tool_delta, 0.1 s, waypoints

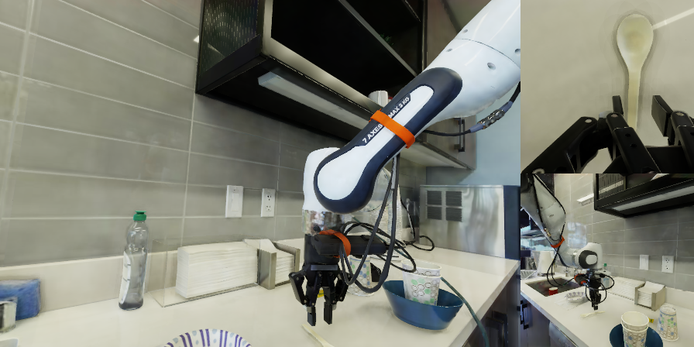R 139 242 542, 2 100 -1, -95 1 -30, 30. Camera 289, -1 -8 100, 100 -7 0

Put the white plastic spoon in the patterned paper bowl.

R500500509499498499501
